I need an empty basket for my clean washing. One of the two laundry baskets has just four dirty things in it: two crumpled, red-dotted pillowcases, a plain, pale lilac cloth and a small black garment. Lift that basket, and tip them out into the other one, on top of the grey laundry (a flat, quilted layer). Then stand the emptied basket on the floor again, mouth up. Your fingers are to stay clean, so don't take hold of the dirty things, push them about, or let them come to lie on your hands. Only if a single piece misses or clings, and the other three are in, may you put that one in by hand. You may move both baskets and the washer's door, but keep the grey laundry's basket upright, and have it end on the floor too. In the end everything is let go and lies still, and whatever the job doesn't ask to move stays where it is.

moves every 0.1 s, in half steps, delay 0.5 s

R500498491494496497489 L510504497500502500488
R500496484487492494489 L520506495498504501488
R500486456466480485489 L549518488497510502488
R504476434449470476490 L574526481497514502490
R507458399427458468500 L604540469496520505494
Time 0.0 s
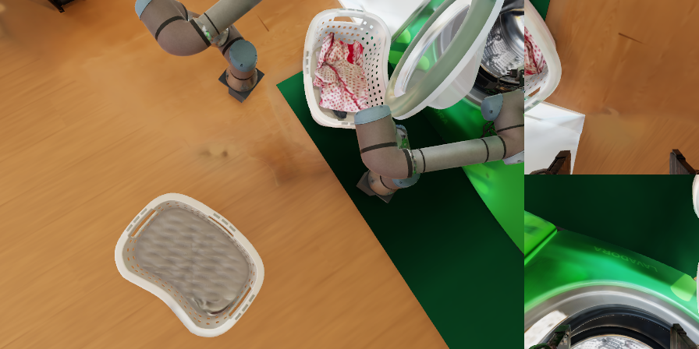C579 R755777374527588538418501557088 L557774513527587541416500555088

R511444374410448466500 L625550457494524506500
R506428349395440470500 L636556444493526508500
R502416333388438476500 L642562433493528508500
R477404318382438491500 L640564423493530508500
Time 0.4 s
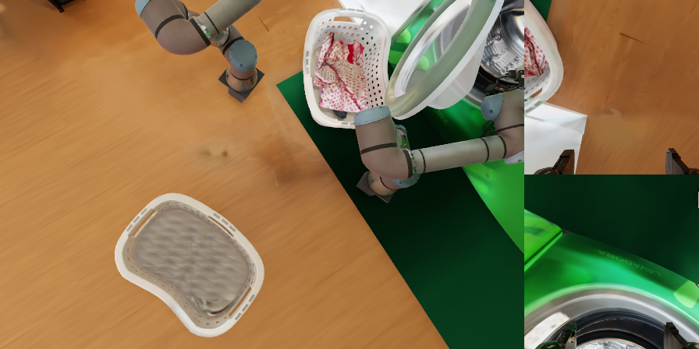C579 R755777373528589535417504555079 L558774513527587541417500556082

R456396309379440502500 L638566415494530510500
R422388305379440514500 L632568404494530510500
R394384305379442525500 L628568397494530510500
R369384322383438532500 L621570390495530512500
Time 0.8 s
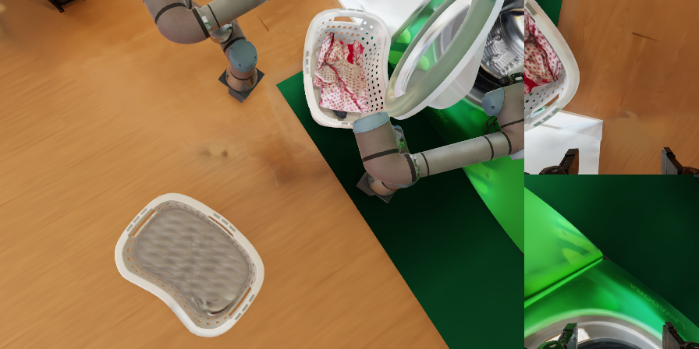C579 R756771358536593508410533529077 L573780508529589536423499564075

R355388338386434537500 L615572386497528511500
R358406371393424538500 L607572380497528511500
R367422399400414538500 L601574374497528511500
R387448438410404535500 L593574369500528512500
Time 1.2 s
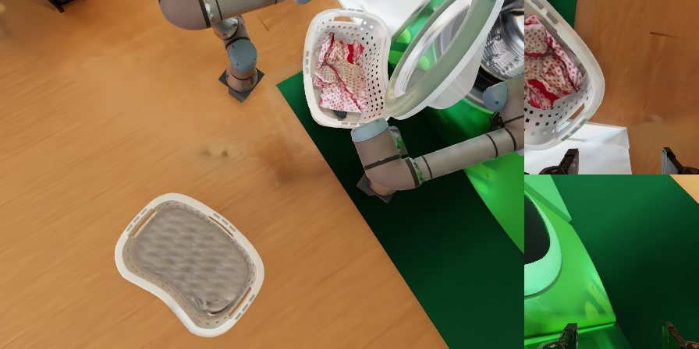C579 R751760335540587472408538487077 L590788498529591530432498573075

R403472467419394535500 L586574364500528512500
R419500500427388530500 L578574362500528512500
R429520522435382528500 L571576358501528511500
R433542540442380524500 L564576353502528512500
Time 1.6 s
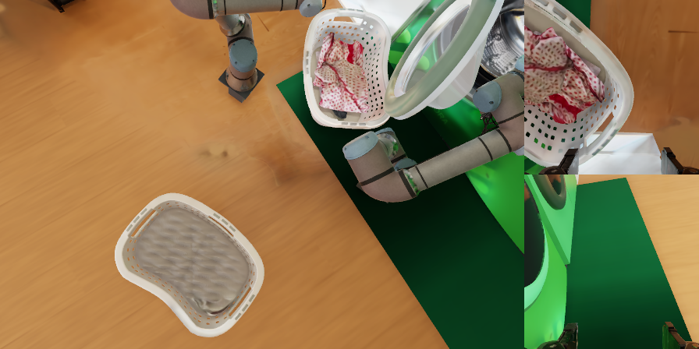C579 R735748316540572444414509450077 L604796485529593525441497581075

R432556550448380522500 L558576352504528511500
R425568554455384518500 L549578348504526511500
R418578554463388516500 L542578347506526510500
R404586545470394517500 L535578347506526510500
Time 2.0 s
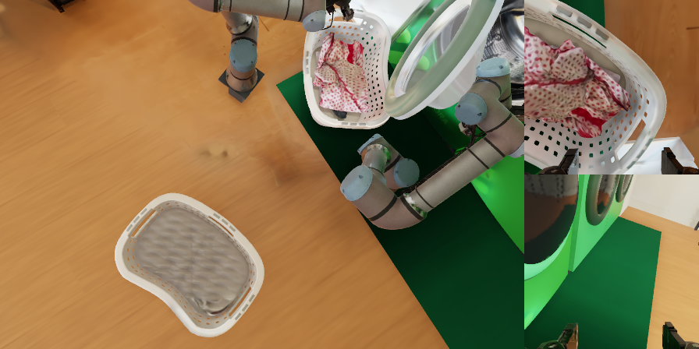C579 R722743311555559441443475422077 L615805469527594521451495587075

R394594540476398518500 L529578345508526509500
R374602521485408522500 L524578344508524507500
R359610507491416528500 L520578344508524507500
R334614484498432540500 L515578344510522506500
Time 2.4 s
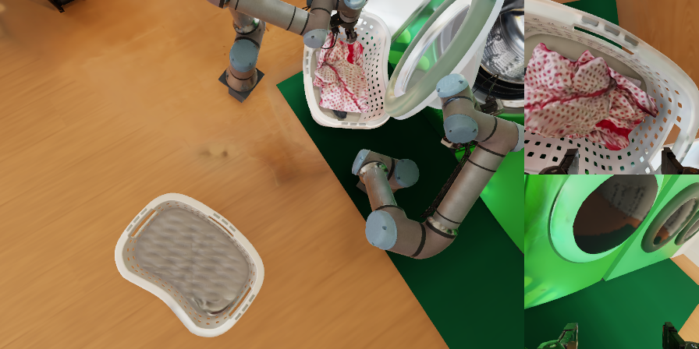C579 R713750317575554462490452413077 L622814451525595519462491592075

R315618465502448552500 L512578344512522505500
R294610445504468564500 L510578343513522502500
R279602430505486573500 L507578342513520499500
R264582420501502582500 L507578342512518498500
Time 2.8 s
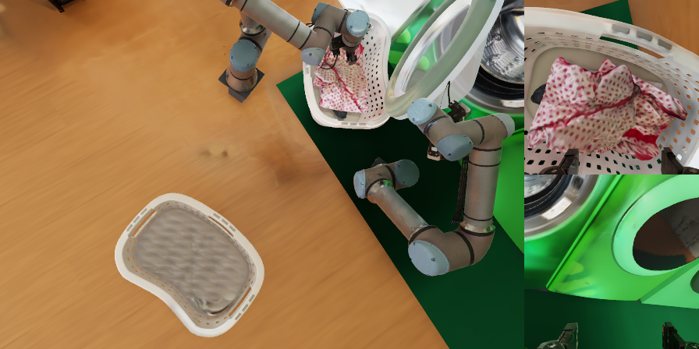C579 R701761322581558490530445422077 L626823433523595519472487595075

R255564413497512584500 L505578343513518495500
R247540411492520587500 L510576343514516492500
R244518409486524589500 L512576344515514489500
R243492407480526587500 L520574344513510486500
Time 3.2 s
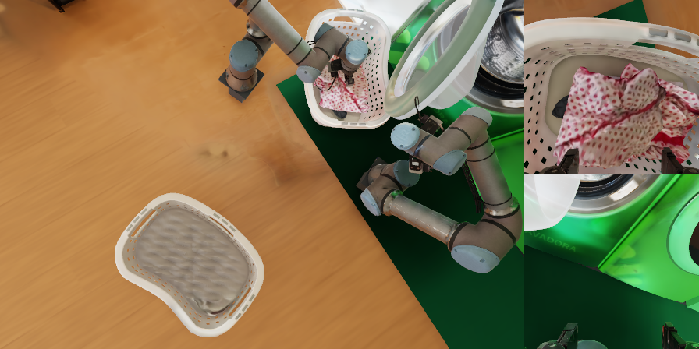C579 R680774320568573509558455432077 L628833414523595521482483597075

R243472404476526587500 L526572343512506481500
R250448400469524584500 L533568352510504481500
R255428397466522582500 L538564364508500477500
R266406391462518579500 L535552391505500481500
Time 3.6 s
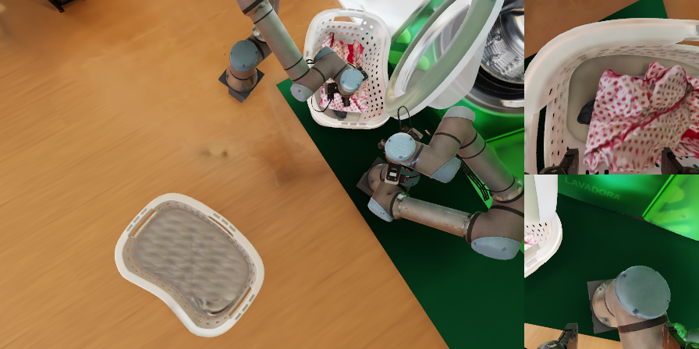C579 R651784310539592507567476430077 L629842395526593525489477597075

R275390386459516578500 L531540416503498485500
R294372376455510574500 L520526445503498489500
R308358365451504572500 L513514467501498493500
R340354363451498564500 L508508482
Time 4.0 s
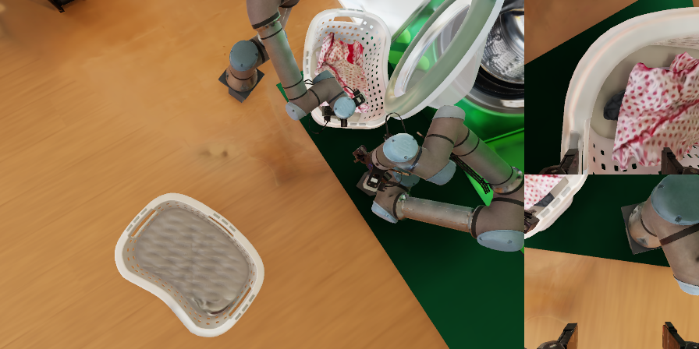C579 R620782299504600496564494424077 L632851377533590529490473596075

R366356365455494558500 L504504491
R402380388463492544500 L502502495
R430404409471492535500
R458436439481494523500
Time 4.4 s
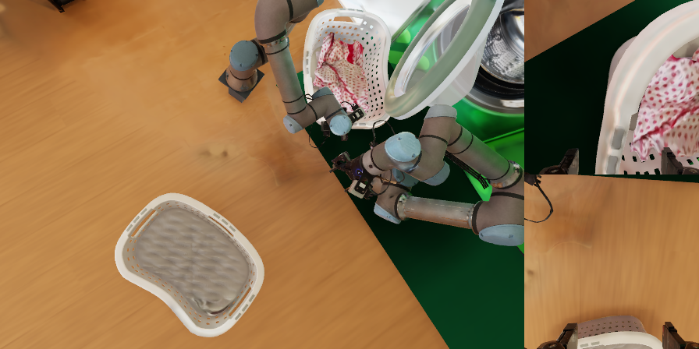C579 R596772288475595483560501420077 L635856367539587530488472595075

R477460463489496513500
R488476479492498507500
R494486490
R497492495
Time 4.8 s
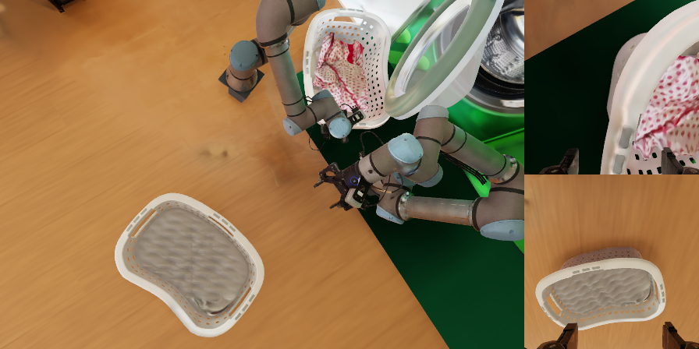C579 R575754270450579464560501420077 L636857365540586531487472595075

R498494497
R497496499
hold
hold
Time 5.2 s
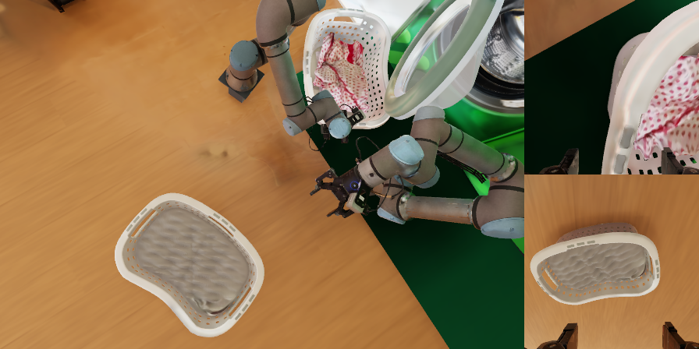C579 R572749265446573458561500421077 L636857364540586531487472595075

hold
hold
hold
L505508504
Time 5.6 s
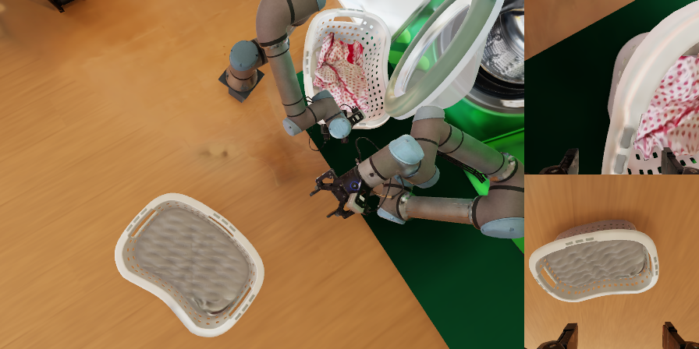C579 R571748264445572457562499421077 L636857364540586531487472595075

L511514507
L523536517
L534556527
L542576534
L547588538
L548594540
L548596540
L539582533
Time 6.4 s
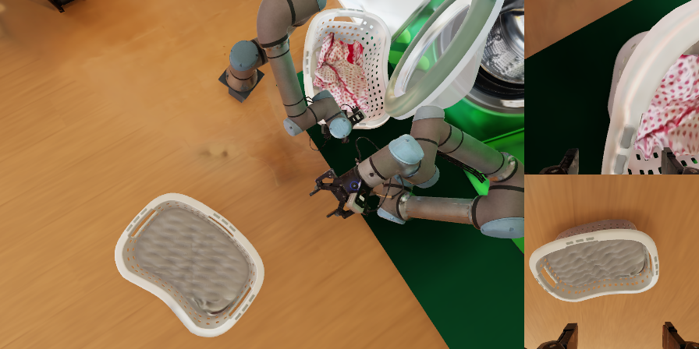C579 R571748264445572457562500421077 L637858365540586531487472595075

L532568528
L520546519
L512528514
L507516508
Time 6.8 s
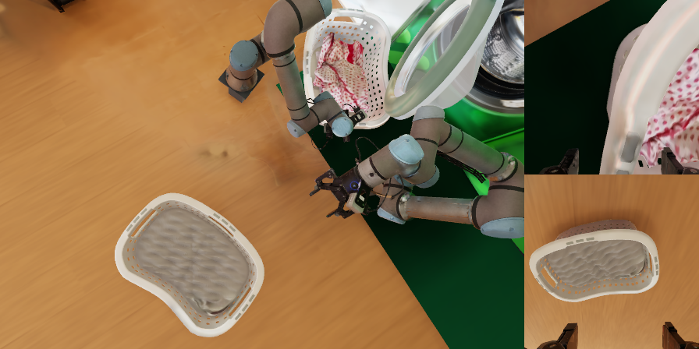C579 R571748264445572457562500421077 L643868369540586530487472595075

L503508505
L502506503
L499504503
hold
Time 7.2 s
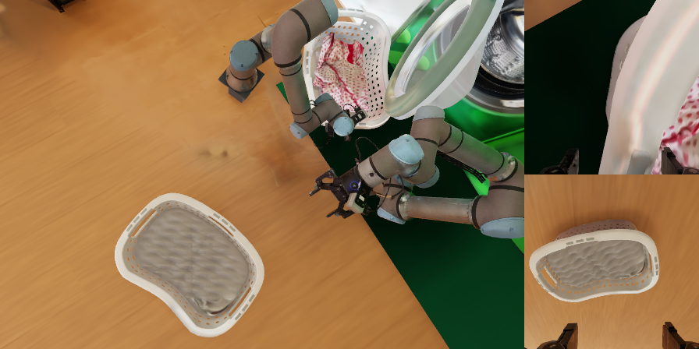C579 R571748264445572457562500421077 L647876372540586531487472595075

hold
hold
hold
hold
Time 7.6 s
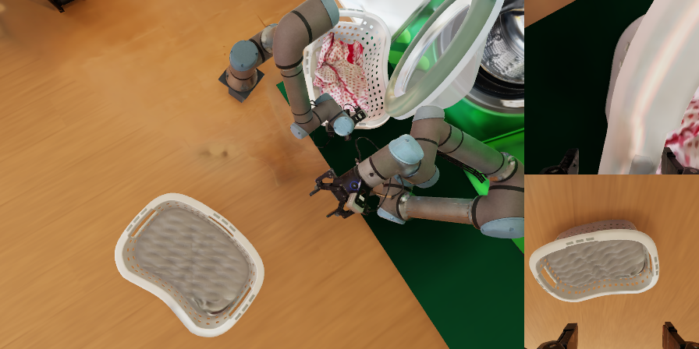C579 R571748264445572457562500421077 L647877373540586531487472595075

hold
L501498497500508500460
L502498496500514500460
L502498496500522500460
L502498495500526500490
L502498495500524500460
L502498496500520500460
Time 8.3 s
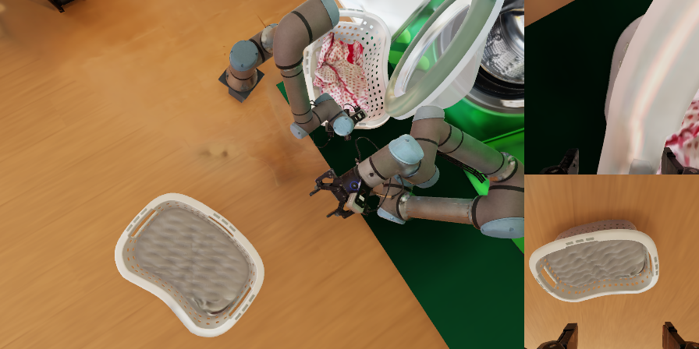C579 R571748264445572457562500421077 L647878373540586531487472595075

L502498495500514500461
L500498496500510500461
L494494494498508501462
L491488492496506500490
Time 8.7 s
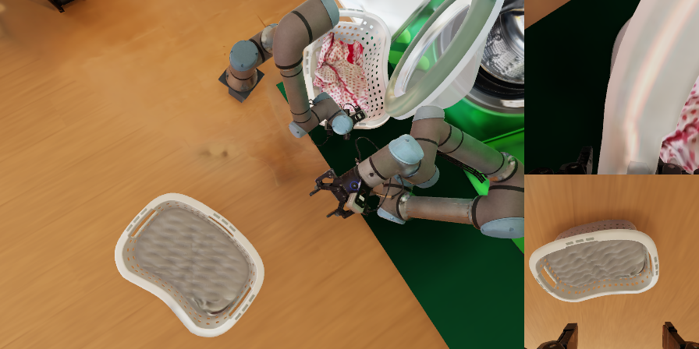C579 R571748264445572457562500421077 L647878373543586528494472596046

L472480479494510501490
L458474466494512501490
L436476444493516499490
L418480425496520500490
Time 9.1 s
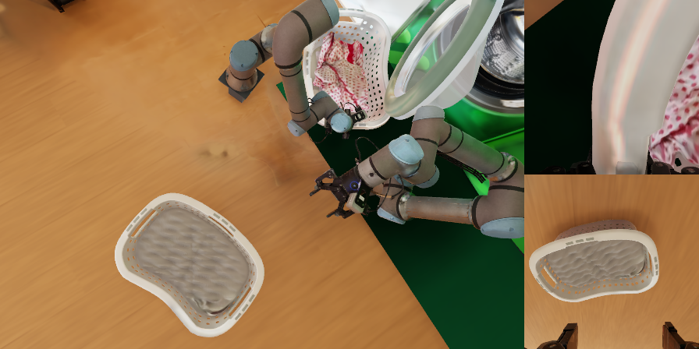C579 R571748264445572457562500421077 L648878373544586525500471596038

L402486408497522499490
L392490398497522499490
L387494394499522498490
L383494392499522498490
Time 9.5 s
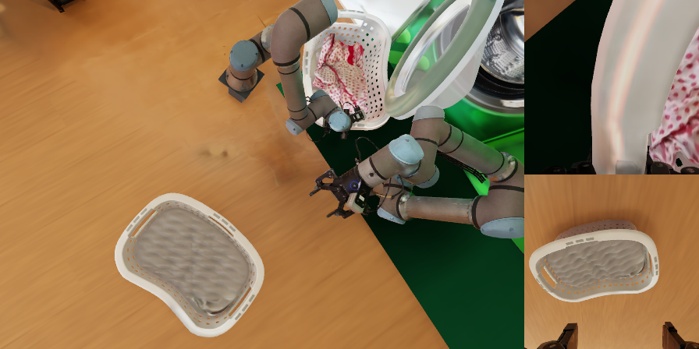C579 R571748264445572457562500421077 L645876371545587522504473596037

L383496392499522498490
L382496390500522500490
L382496390500522500490
L382496390500522500490
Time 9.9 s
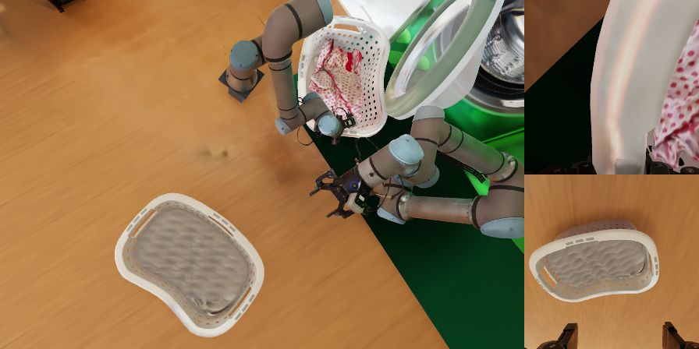C579 R571748264445572457562500421077 L634875361546587517512474596037

L382498390500520500490
L383500392500520500490
L398508401502516499490
L412514410502514499490
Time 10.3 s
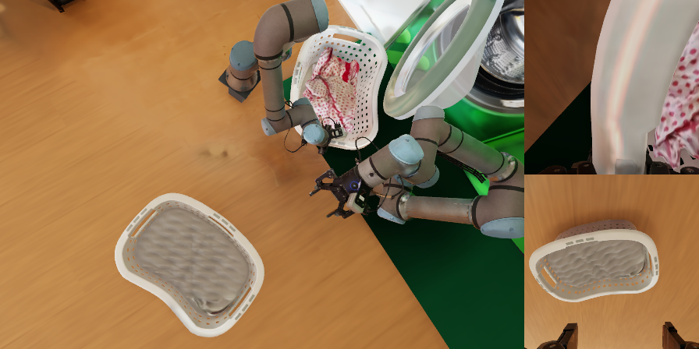C579 R571748264445572457562500421077 L621875350548587514520474595037

L433518430503510498490
L452518447503508498490
L469512465503506498490
L483506478
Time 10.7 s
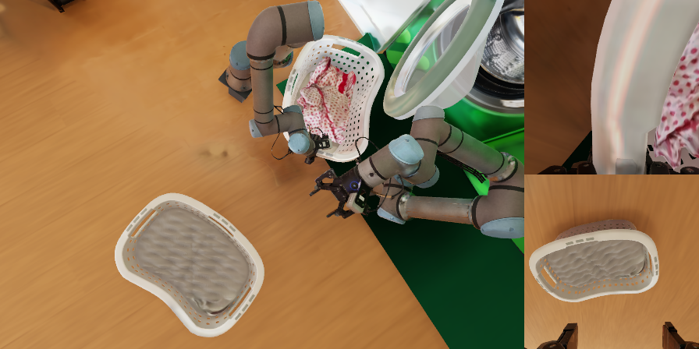C579 R571748264445572457562500421077 L606875335549587509529474592037

L490502487
L495500491
L496500493
L497500495
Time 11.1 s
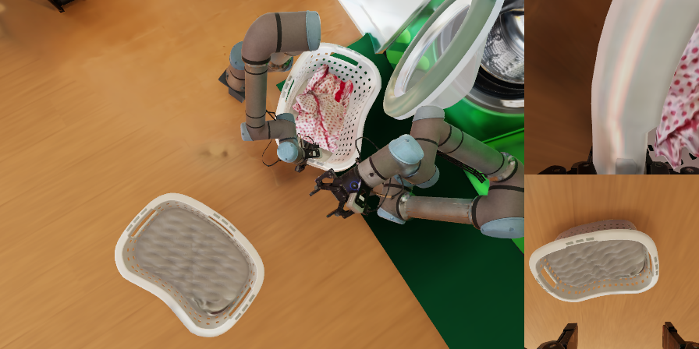C579 R571748264445572457562500421077 L597877326550586508533472590037

L498500497
hold
hold
hold
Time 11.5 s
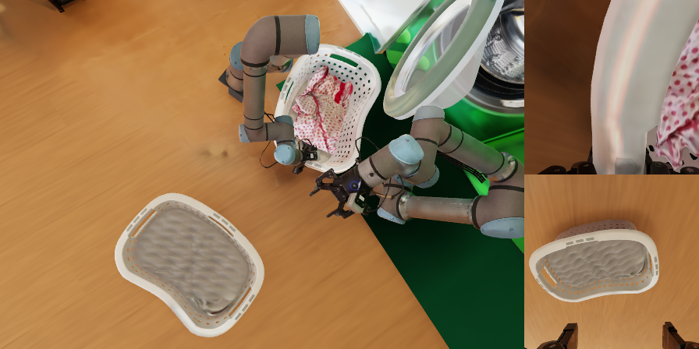C579 R571748264445572457562500421077 L595878325550586508534471590037

L501498497498500501539
L501498497498500501539
L501498497498500501539
L502498499498500501539
L495484498500500500538
L486472499500500500523
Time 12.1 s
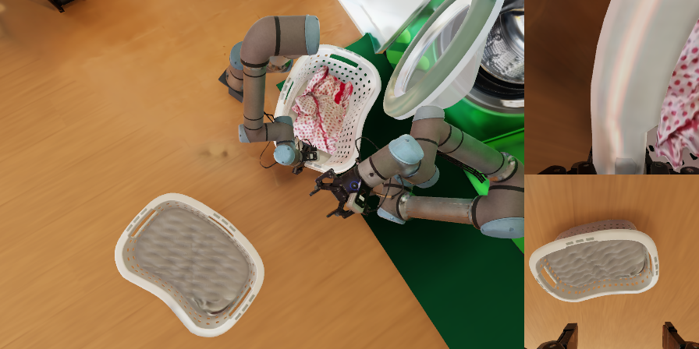C579 R571748264445572457562500421077 L595878324550586508534471589037

L463432496500500500508
L440398492
R496512505501502497500 L429364517498500504500
R494524510502506495500 L426340544494500506500
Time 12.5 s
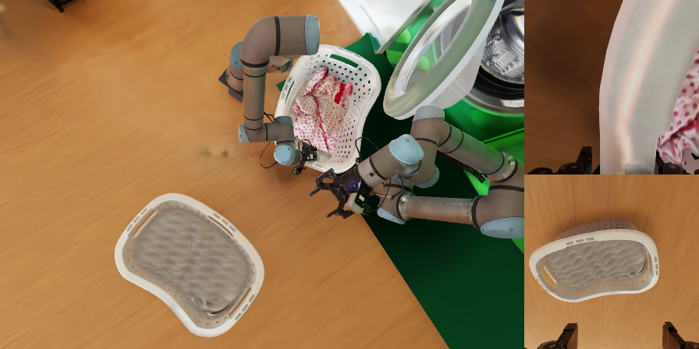C579 R571748264445572457562500421077 L595878324550586508535472590060

R484560525503514485500 L460364603489500513500
R477592536505520476500 L497396656486500520500
R473630550506530467500 L528432700482500524500
R470660561507536459500 L552458726479500528500
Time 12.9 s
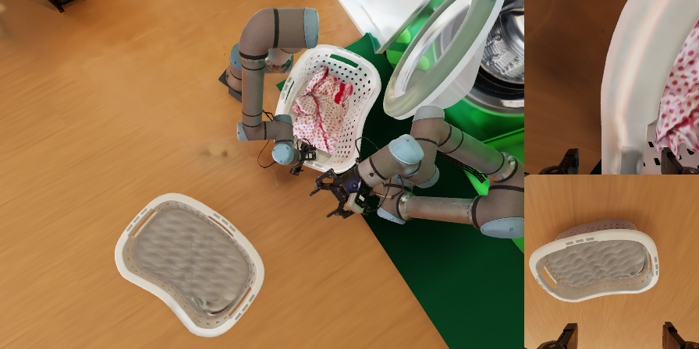C579 R571748264445572457562500421077 L592873323550586508535472590075

R475680569511540455500 L562472739477500529500
R480692574513544454500 L567480743477500529500
R491698577516546452500 L568482745476500530500
R498700577517548453500 L568482745476502530500
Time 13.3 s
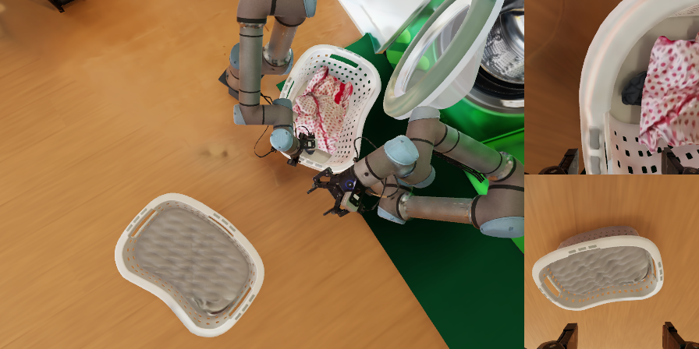C579 R570753267447575460558498418077 L586854333545589504536478591076

R508700578522548453500 L572484744476502530500
R515700579523550455500 L575486742476502530500
R527698579528550456500 L587492738476502530500
R535696581531550457500 L600496733473500529500
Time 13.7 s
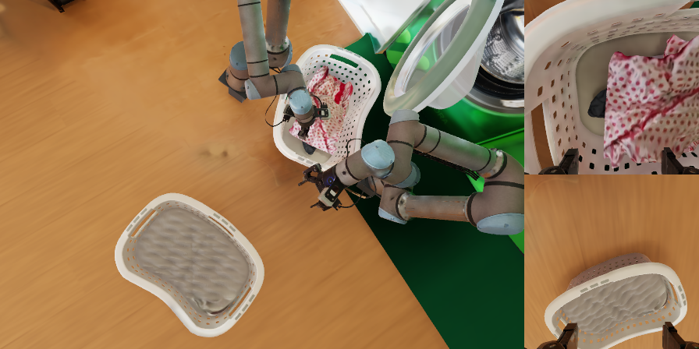C579 R566774275456585472543492410077 L593849360534594496538491592076

R547694583535550460500 L610502730474500531500
R556690586537550460500 L618508728474500531500
R567686586543550462500 L622510727474500531500
R575682588546550464500 L624514726474500531500
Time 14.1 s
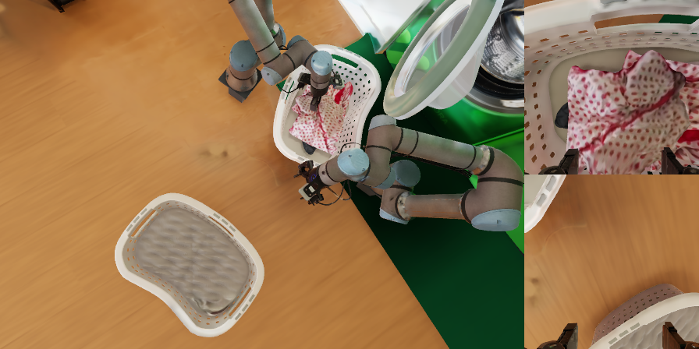C579 R566798284469594487522493403077 L602847390521597486539505592076

R586674591553550468500 L626520725474500531500
R596666593557548470500 L626528723472500532500
R599646589559544474500 L623544701476500530500
R597628583557540479500 L619558681476500527500
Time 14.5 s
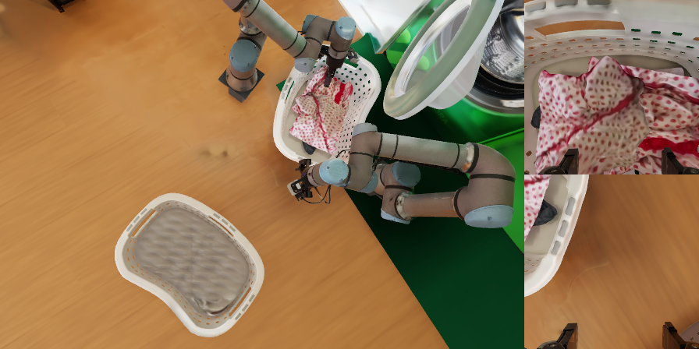C579 R571821295486599505501505400077 L615847417508597476538519591076

R581596566548530484500 L598556640482500522500
R564572551538522490500 L575552604487500517500
R542544534526514492500 L547538567491500512500
R525526520516508496500 L527526540495500507500
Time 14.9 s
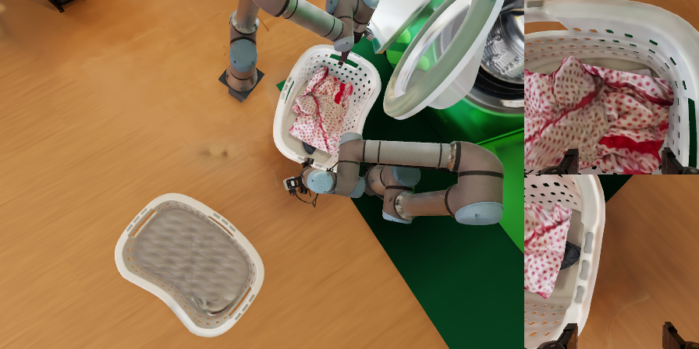C579 R581842305503596527482527405077 L631849443496594466534533588076

R515514510508504498500 L512516521
R507508505 L504508511
R505506502 L500506504
R503504501 L499504503
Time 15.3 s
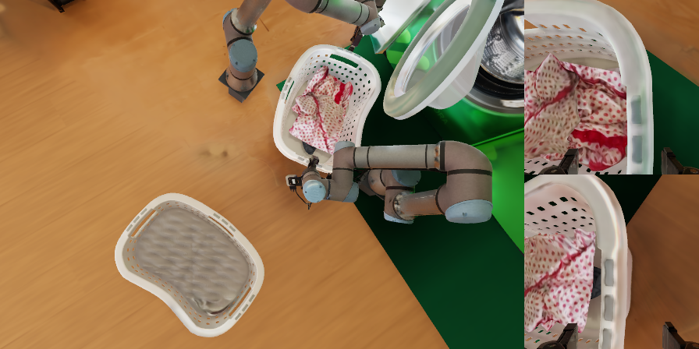C579 R591855314515588545472547416077 L644854461487590459531543585076

hold
hold
hold
hold
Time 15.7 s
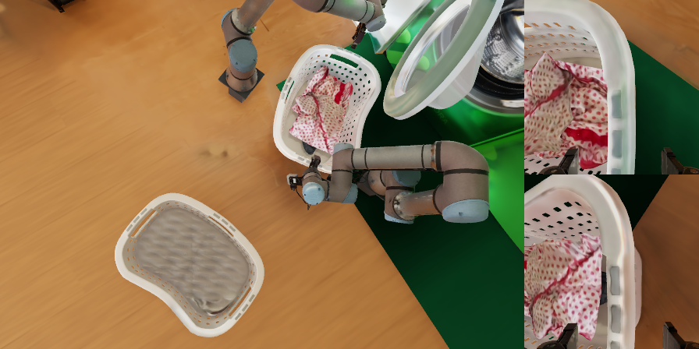C579 R593857316517586549471551419077 L647857465485589457530545584076

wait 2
R500506504 L499508494
R502514508 L497516490
R506536519 L493538479
R512556533 L491558468
R515574542 L486576460
R517584550 L485588453
R519590554 L484594452
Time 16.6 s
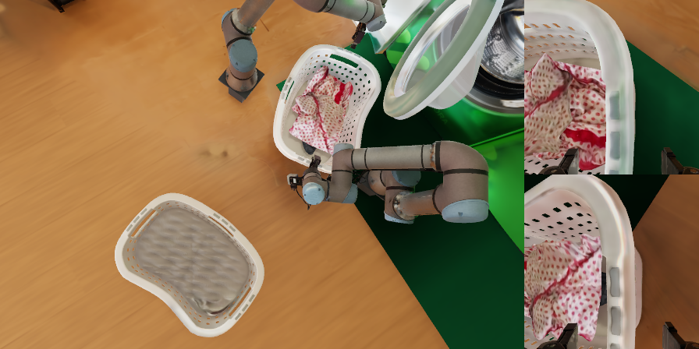C579 R593858316517586549471552419077 L647857465485589457530545584076

R519592554 L483596450
R517578546 L485582458
R515562538 L487566466
R510542526 L492544477
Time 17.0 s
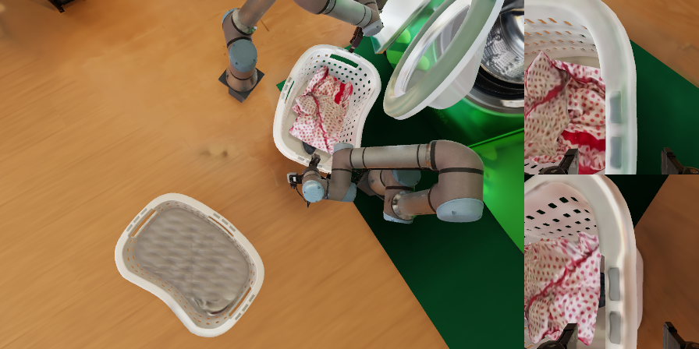C579 R594864319517586549471552419077 L646863462485589457530545584076

R507524517 L494528485
R505512509 L497516490
R503506505 L497508495
R501502502 L498504497
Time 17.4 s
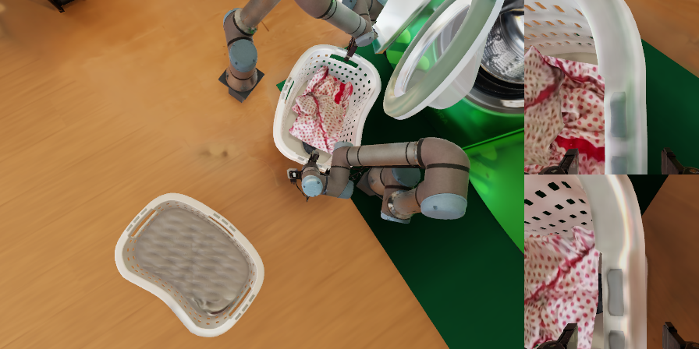C579 R596874325517586549471552419077 L644874456485589457530545584076

hold
hold
hold
hold
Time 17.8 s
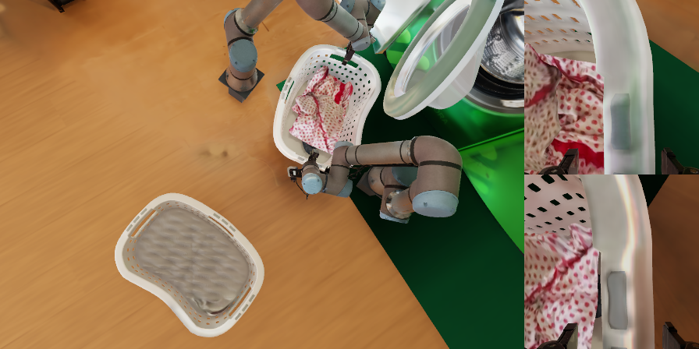C579 R597878327517586549471552419077 L643878454485589457530545584076

hold
R500500500500502500460 L500500500500500500460
R500500500500500500460 L500500500500500500460
R500500500500500500460 L500500500500500500460
R498500501
R498500501500500500460 L500500500500500500460
R498500501500500500460 L500500500500500500460
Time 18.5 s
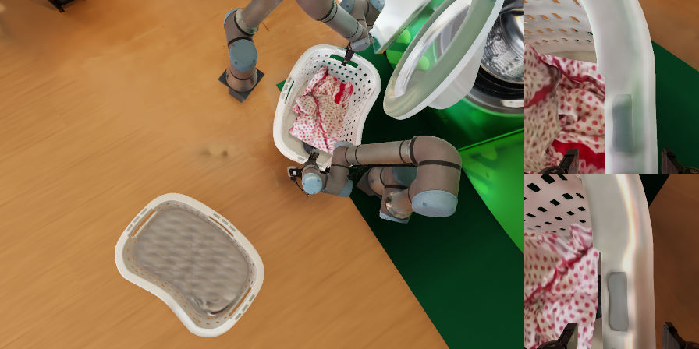C579 R598878328517586549471552419077 L643879454485589457530545584076

R499500503500500500461 L500500500498500501462
R498500501500500500461 L500498500498500501461
R499488498500500500461 L496488498498500501461
R498476497 L494476497
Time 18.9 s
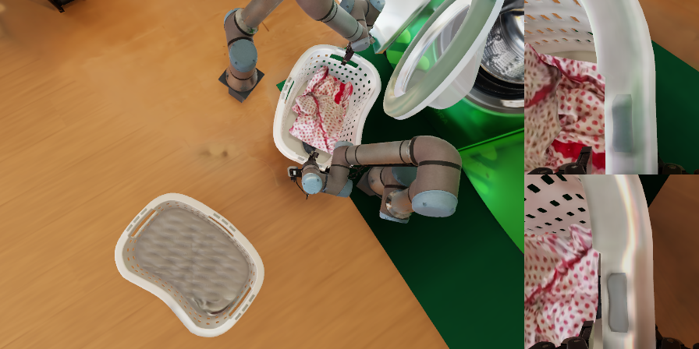C579 R598878328517586549471552419050 L643879454485589457530545584052

R494458473500494500490 L465458483498494501490
R489442453500488500490 L440440467500488500490
R483436413500480500490 L397434436500480500490
R478434379500474500490 L364432410500474500490
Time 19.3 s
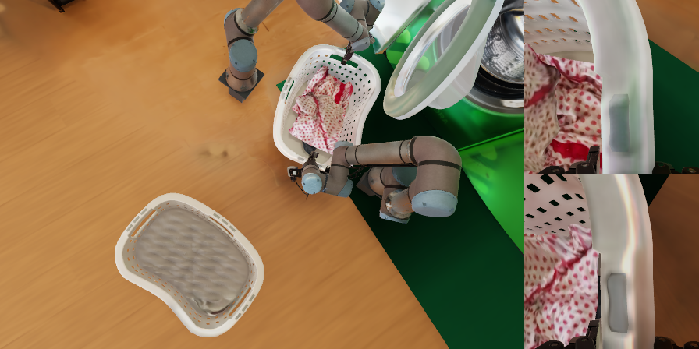C579 R598878327517586548471552419039 L643879454485589458530545584038

R477430345500472500490 L348430377499470498490
R477428322500470500490 L340428352499470498490
R484418302501472502490 L353418326499472498490
R491410289501474502490 L368410308499474498490
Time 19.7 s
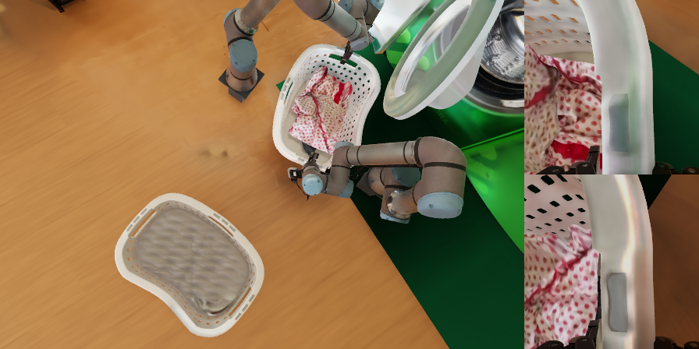C579 R597874325517586549473551419039 L639875453485589457528546585038

R498402282501476502490 L388404295497478499490
R505396278501478502490 L403398288497480499490
R511394276500480500490 L413396282497480499490
R517392274500480500490 L417394280497480499490
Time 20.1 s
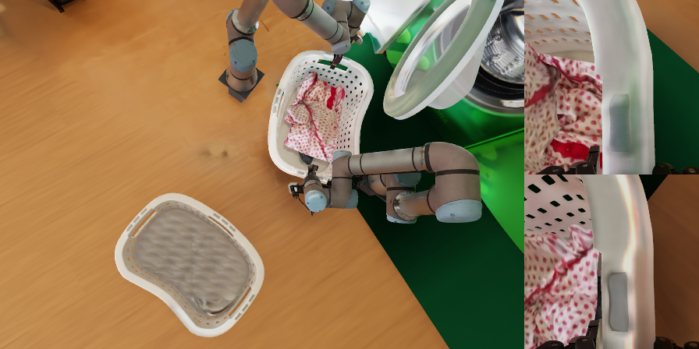C579 R594867308511586550482551416039 L622867440490589456518545587038

R520394277502480499490 L416396279497480499490
R521398279502478499490 L411398279497478499490
R523402285503476501490 L403400281498476501490
R523404289501474502490 L395402283498474501490
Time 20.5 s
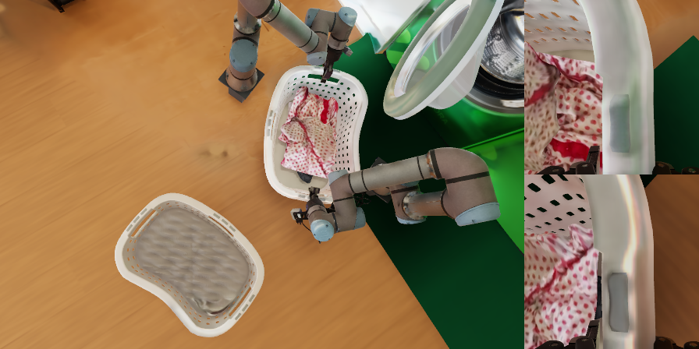C579 R593856282506586551491551415039 L608856416495589456509545589038

R521406297501472502490 L385402289498472501490
R518408306501472502490 L375402292497472502490
R513408320500470504490 L363402299497470502490
R508410332500468504490 L354402307495468503490
